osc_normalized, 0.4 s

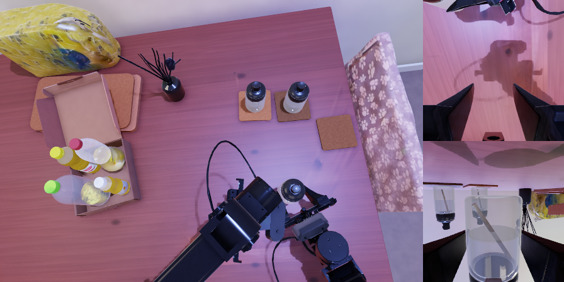R 357 -125 84, 87 43 -25, -44 90 0, 62. L 285 9 171, 3 -3 -100, -100 9 -3, 50. Camera 298 -5 851, 25 12 -96, 1 -99 -12

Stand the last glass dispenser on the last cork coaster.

[0.213, -0.188, -0.004, -0.008, 0.002, -0.196, 0.53, 0.044, 0.049, -0.004, 0.006, -0.006, 0.046, -0.13]
